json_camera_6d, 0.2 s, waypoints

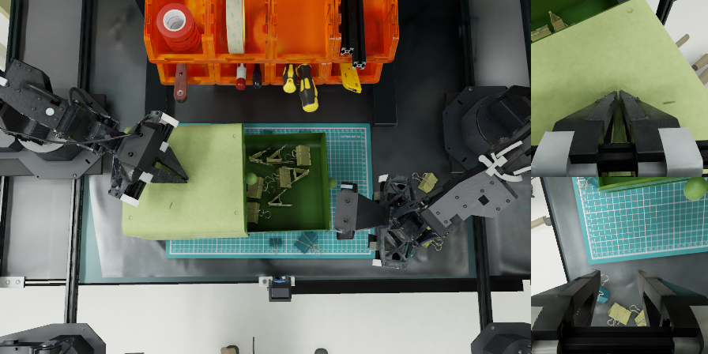R 198 85 840, -18 14 97, 11 -98 16, 33. L -142 1 783, 68 41 61, -40 90 -17, 0. Camera 1008, 0 -18 -98
{"right": {"position": [0.198, 0.085, 0.840], "rotation": [-0.977, -0.140, -0.159, 0.114, -0.980, 0.163], "gripper": 0.033}, "left": {"position": [-0.142, 0.001, 0.783], "rotation": [0.616, 0.131, -0.777, -0.402, 0.901, -0.167], "gripper": 0.000}}

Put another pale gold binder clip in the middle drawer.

{"right": {"position": [0.269, 0.103, 0.862], "rotation": [-0.933, -0.332, -0.140, 0.308, -0.937, 0.167], "gripper": 0.035}, "left": {"position": [-0.145, 0.001, 0.793], "rotation": [0.637, 0.146, -0.757, -0.401, 0.901, -0.163], "gripper": 0.000}}
